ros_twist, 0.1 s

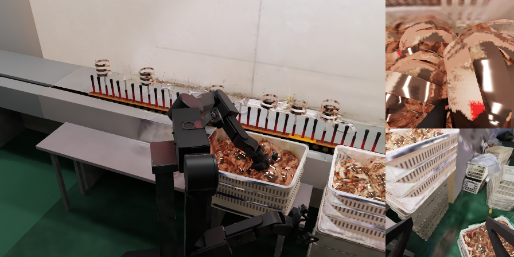R 557 -239 279, 93 -3 -36, -3 -100 0, 99. L 515 165 214, 47 -32 -82, -57 -82 -1, 5. Base. Camera -40 -1136 1425, 11 82 -56, 99 -14 0

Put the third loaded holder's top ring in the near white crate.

right_twist: {linear: {x: 0.000, y: 0.000, z: 0.000}, angular: {x: 0.00, y: 0.00, z: 0.00}}
right_gripper: {position: 0.099}
left_twist: {linear: {x: -0.003, y: 0.013, z: -0.058}, angular: {x: 0.04, y: 0.06, z: 0.03}}
left_gripper: {position: 0.000}
cmd_vel: {linear: {x: 0.000, y: 0.000}, angular: {z: 0.00}}
